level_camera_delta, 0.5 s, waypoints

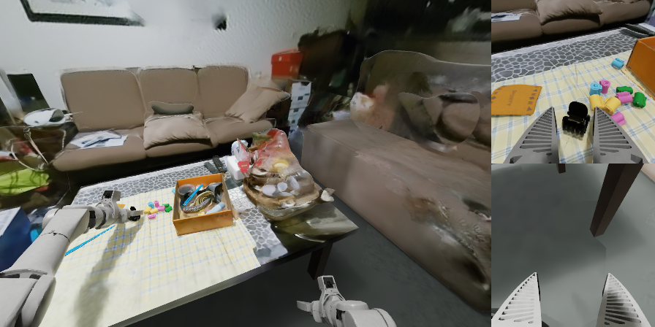R 266 854 387, 1 86 50, 100 -2 1, 119. L -523 656 676, -6 66 75, 100 4 5, 70. Base. Camera 695, 0 50 86, 100 0 0

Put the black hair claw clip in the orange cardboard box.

L502500501500501500499 B500500500
